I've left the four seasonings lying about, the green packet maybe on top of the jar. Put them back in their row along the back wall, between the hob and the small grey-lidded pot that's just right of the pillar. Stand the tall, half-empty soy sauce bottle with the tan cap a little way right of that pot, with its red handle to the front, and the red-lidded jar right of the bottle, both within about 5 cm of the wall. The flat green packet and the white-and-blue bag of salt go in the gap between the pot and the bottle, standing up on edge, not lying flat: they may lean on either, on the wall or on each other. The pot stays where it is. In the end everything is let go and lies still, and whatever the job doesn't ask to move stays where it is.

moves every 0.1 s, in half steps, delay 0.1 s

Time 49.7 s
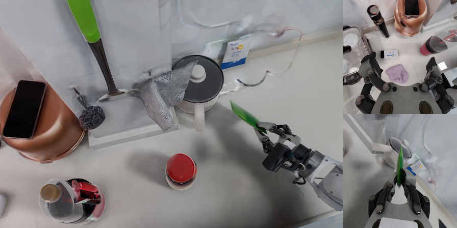C568 R558676320431512571553441561009e637611232 L381641252510560580599501487121e411648148

R507502547478518510492
R506500545480518510492
R504500545480518510492
R504500545481518511492
R502498546481516511492
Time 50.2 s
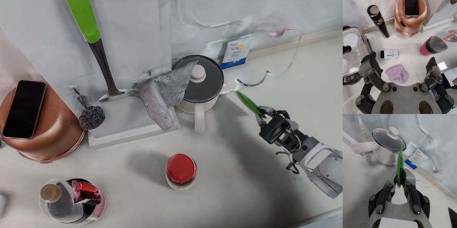C568 R561678332443521580569459560009e636613235 L381641252510560580599501487121e411648148

R505502547478516510492
R506498549480518510492
R504500550482518509492
R491500550484514508492e485530518
R480504550488510507492e481536522
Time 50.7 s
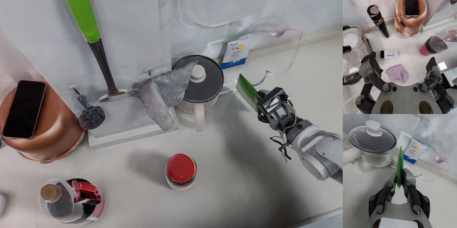C568 R562678344454533583580475554009e633616239 L381641252510560580599501487121e411648148

R470512545491506505492
R465516539
R466504534499502503492
R472504528
R476504522
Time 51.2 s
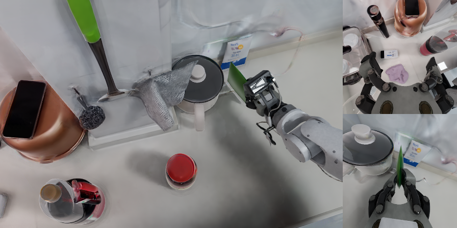C568 R556681353457535583583480552009e628623245 L381641252510560580599501487121e411648148

R481504518
R484502515
R488502513
R490502512
R489500511
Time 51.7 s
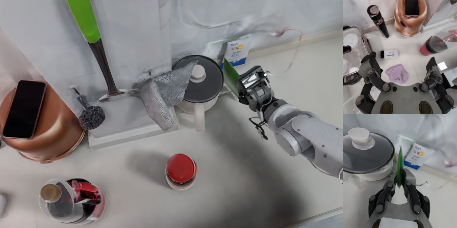C568 R552682357457535583583480552009e624626248 L381641252510560580599501487121e411648148

R488500509
R488502509
R492502507
R497500503
hold
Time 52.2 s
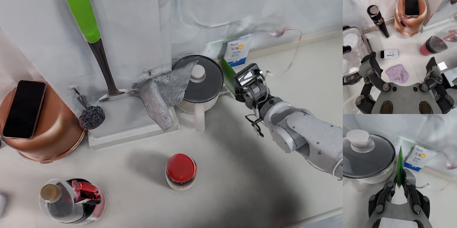C568 R550682359457535583583480552009e622627250 L381641252510560580599501487121e411648148

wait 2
R495506504503498501492
R489510506
R489514504
R488516502500498500492
R491514504503498501492
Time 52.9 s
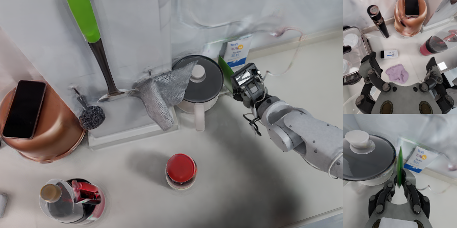C568 R549684360456533583583479552008e621629251 L381641252510560580599501487121e411648148

R490514502
R490516502500498500492
R491512499
R497510497500498500519
R499508496500498500520
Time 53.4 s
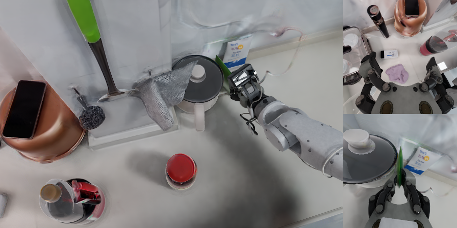C568 R547685361455532583582479553010e619630252 L381641252510560580599501487121e411648148

R499508496499500498514
R499510496
R498508494
R499506496
R501504497
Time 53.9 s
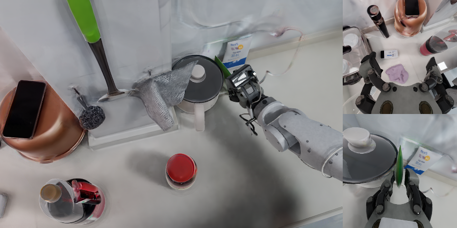C568 R547686361455532583582479553026e619631252 L381641252510560580599501487121e411648148

hold
hold
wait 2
R507494489500500500506
R513486478500500500506
R517482472500500500509
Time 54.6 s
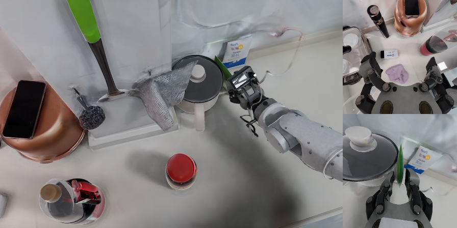C568 R548685359455532583582479553031e621629250 L381641252510560580599501487121e411648148

R519482471500500500506
R522460466
R525436463
R526418460
R528410460
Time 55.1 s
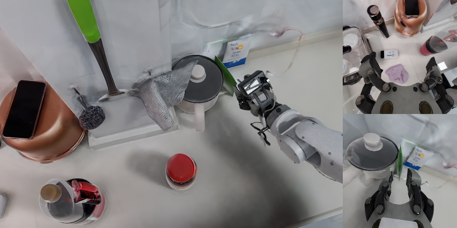C568 R553674349454533583582479554037e629622244 L381641252510560580599501487121e411648148

R518440478
R509476496
R503496501
R501496502
hold
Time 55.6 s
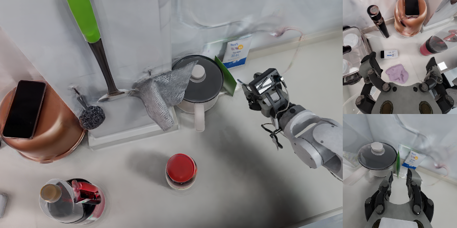C568 R555667346454532583582479553037e633616239 L381641252510560580599501487121e411648148

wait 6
R484500474496490501512
R468500448494478502512
R467500442494476500508
R471504440494478500513
R465504436494476500512
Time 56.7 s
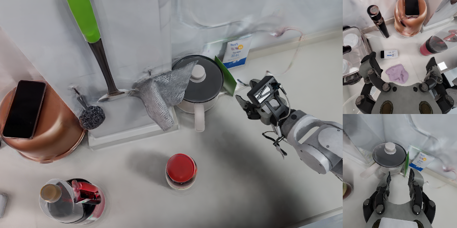C568 R548666336442535574573482566053e635613237 L381641252510560580599501487121e411648148

R467506440494478500507
R469504441494478500512
R465504436492476501511
R469502441494478500507
R469504441494478500513
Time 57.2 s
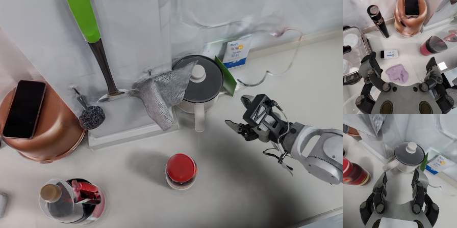C568 R540666322429537559559486580070e637610234 L381641252510560580599501487121e411648148

R465504436494476500512
R467504440494476500507
R467504440492476501512
R466504438492476501511
R467502442494478502507
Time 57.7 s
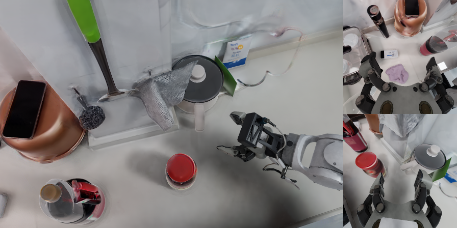C568 R531666305417540538538492592091e637609233 L381641252510560580599501487121e411648148

R468502444494478502512
R469502445494478500512
R471502451496482500507
R475498462496486501500
R485500478498492501500
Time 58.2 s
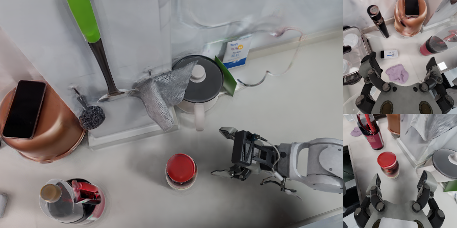C568 R524666293411541522523496597103e637610233 L381641252510560580599501487121e411648148

R487500483498492501500
R485502482496488501500
R484502485496488501500
R488500490498492501500
R488498490498492501500
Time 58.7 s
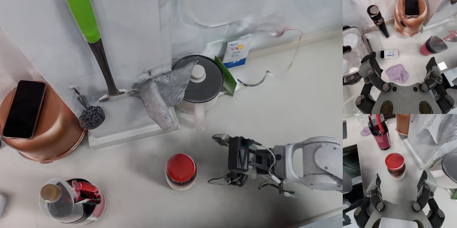C568 R521666289410541514515499599103e636611235 L381641252510560580599501487121e411648148

R489500489498492501500
R490500491498494501500
R489500489498494501500
R491500493
R495500498
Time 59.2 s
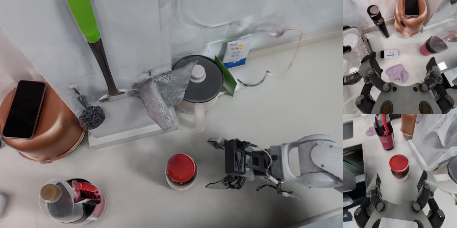C568 R519666287409541508509500600103e635613237 L381641252510560580599501487121e411648148

hold
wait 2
R483524500
R466548500
R461550493
R459534494
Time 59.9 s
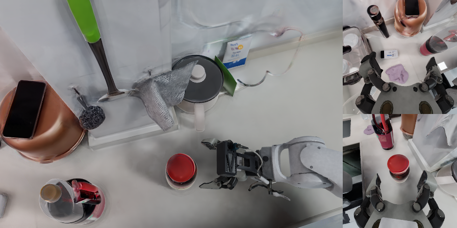C568 R514673287409541509510500600103e632617240 L381641252510560580599501487121e411648148

R461520498
R463514499
R478510498
R482508498
R483508500
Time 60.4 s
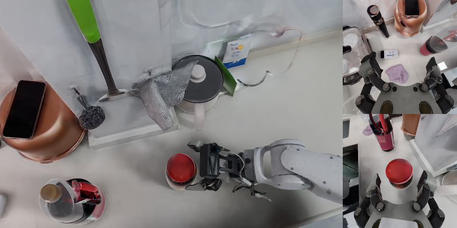C568 R506676288409540509509500600103e628623244 L381641252510560580599501487121e411648148

R482508498
R485506499
R487506499
R487506499
R487506499
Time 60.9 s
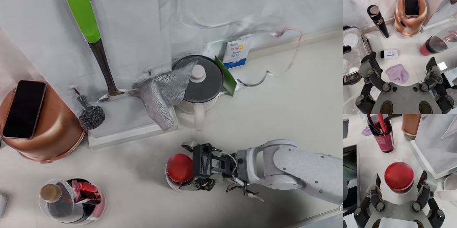C568 R503677288409540508509500600103e626625246 L381641252510560580599501487121e411648148

R489506500
R494504500500498500460
R497502499500498500460
R499502498500500500460
R500502500500500500460
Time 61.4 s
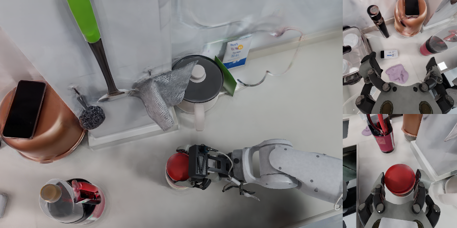C568 R501677288409540508509500600078e625626247 L381641252510560580599501487121e411648148

R501502497500500500460
R501502497500500500460
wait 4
R500486500
R500470500
R499456503
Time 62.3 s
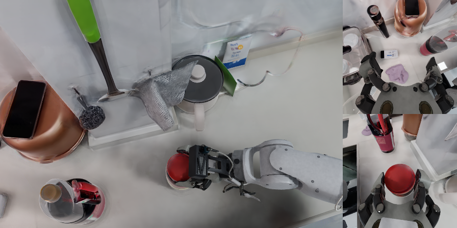C568 R502677287409542508509501600078e626625247 L381641252510560580599501487121e411648148

R496444506
R522450513504510505490
R553466521503518503490
R557478521503518501490
R555482522503520501490
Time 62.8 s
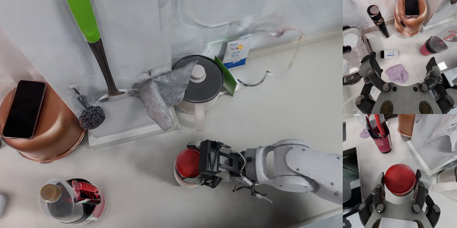C568 R511671290411543516518501598078e631618241 L381641252510560580599501487121e411648148

R560480522501522504490
R567484524501524504490
R546488519503516503490
R543488522503514501490
R551486532501518504490
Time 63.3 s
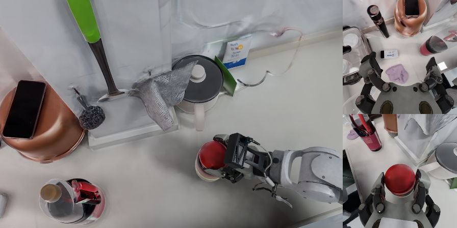C568 R524670295415542531535501594078e637610233 L381641252510560580599501487121e411648148

R562486541503524501490
R540490528503516501490
R533488530503514503490
R538488545501518504490
R554490559503522501490
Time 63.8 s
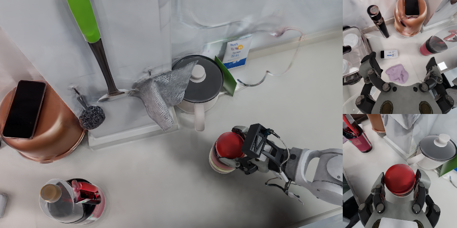C568 R537670303421542545550501586078e639605229 L381641252510560580599501487121e411648148

R534488540503514501490
R530486544503514503490
R536484555503518503490
R547484568505520502490
R529482549505514502490
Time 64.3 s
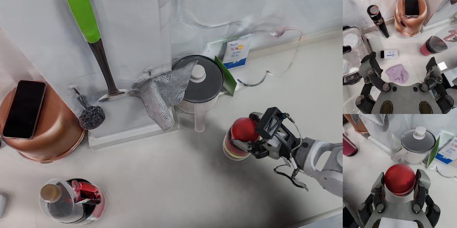C568 R547671313429543555562501579078e639604228 L381641252510560580599501487121e411648148

R529482549505514502490
R534480556505516502490
R545482569505520502490
R530482551505514502490
R526482548505514502490
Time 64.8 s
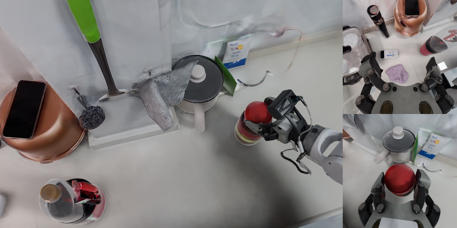C568 R558671326439543566574500568078e639605229 L381641252510560580599501487121e411648148

R534482556505518502490
R544480567505522502490
R529480549505514502490
R527480550505512502490
R537480559505518502490
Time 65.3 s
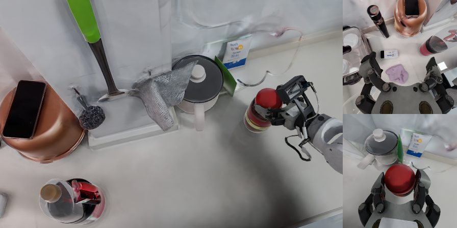C568 R567672336448543574582501557078e638607231 L381641252510560580599501487121e411648148

R548478570505522502490
R528478551505514502490
R527478550505514502490
R534480558505518502490
R547478568507520502490
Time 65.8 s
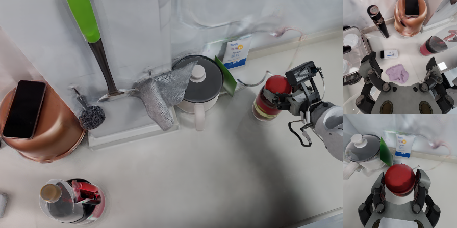C568 R578672349462543582591500542078e636611234 L381641252510560580599501487121e411648148

R530476551507514502490
R528478551505514502490e492526512
R535478559505518502490e487532516
R548482565505522502490
R532486546503514503490
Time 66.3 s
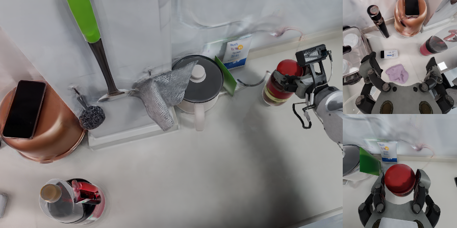C568 R588672360474543586596499529078e634616238 L381641252510560580599501487121e411648148

R528480547506514504490
R537476559505518502490
R549476567505522502490
R532474552507514502490
R530474551507514502490
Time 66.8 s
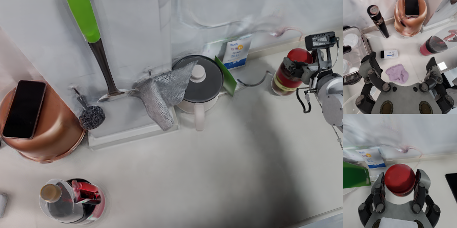C568 R599673372488543589599499514078e629621244 L381641252510560580599501487121e411648148

R537478559505518502490
R547476568505522502490
R532474550508516504490
R529474549508514504490
R539478558505518502490
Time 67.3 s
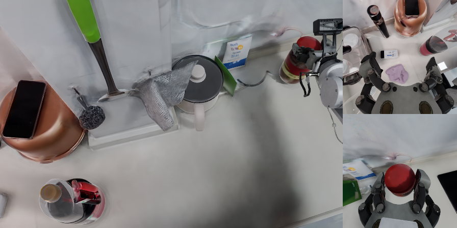C568 R608673383501543590600499500078e622625251 L381641252510560580599501487121e411648148

R545478562505520502490
R526478546505514502490
R517484539505510502490
R519488538505510502490
R522488535504510500490
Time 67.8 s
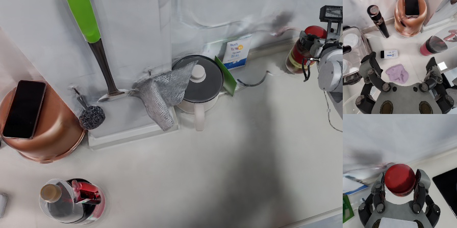C568 R617674393513542590599499486078e613628259 L381641252510560580599501487121e411648148

R510484526504506500490
R503490520505504502490
R502496516505502502490
R502500512
R500492511
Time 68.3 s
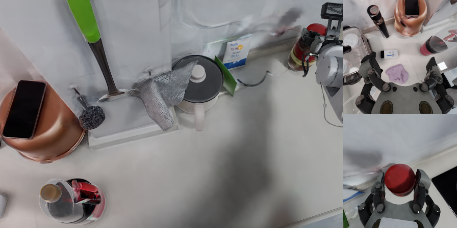C568 R620676396516542589599499483078e607628263 L381641252510560580599501487121e411648148

R497490510
R496492508
R496496508
R498498507
R498498505
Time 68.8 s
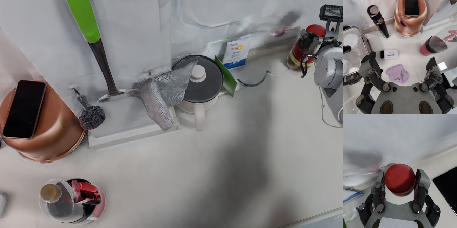C568 R620678397516541590599500483078e605629264 L381641252510560580599501487121e411648148

R497496503503502501517
R497496503501500502517
R497496503501500502514
R499496503
R499496503
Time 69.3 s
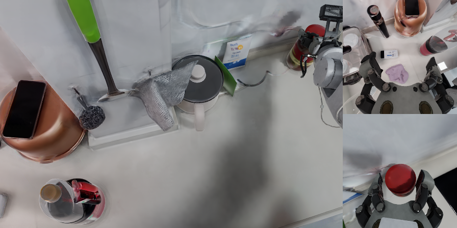C568 R620678397516541590598500483093e605629264 L381641252510560580599501487121e411648148

hold
hold
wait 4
R494472472
R490444446
R491428437
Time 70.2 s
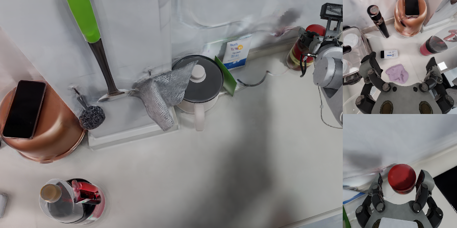C568 R618673394516541590598501482094e609628261 L381641252510560580599501487121e411648148

R496426439
R497454465
R503484486
R502506495
R501506497
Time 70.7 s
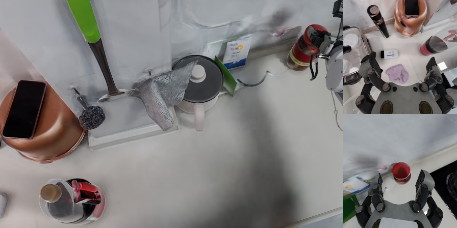C568 R617662385516540590598501482094e624623251 L381641252510560580599501487121e411648148

R501504497
R499504498
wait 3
R481494477500490500500
R462486455501478502500
R458480445501474502500
R482486464500486500500
R478486465501486502500
